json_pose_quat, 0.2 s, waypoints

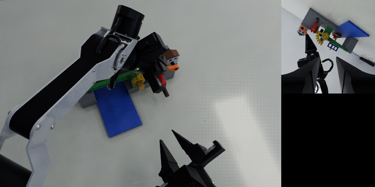R 207 -86 144, 93 19 -32, -34 80 -49, 34. L 402 -131 125, 11 -69 -72, 99 15 1, 9. Camera 109 2 636, 41 -9 -91, -22 -98 0
{"right": {"position": [0.207, -0.086, 0.144], "rotation": [0.574, -0.297, 0.757, -0.098], "gripper": 0.034}, "left": {"position": [0.402, -0.131, 0.125], "rotation": [0.288, 0.605, 0.701, -0.243], "gripper": 0.009}}

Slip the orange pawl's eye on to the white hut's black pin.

{"right": {"gripper": 0.036}, "left": {"position": [0.404, -0.130, 0.126], "rotation": [0.288, 0.594, 0.711, -0.243], "gripper": 0.000}}
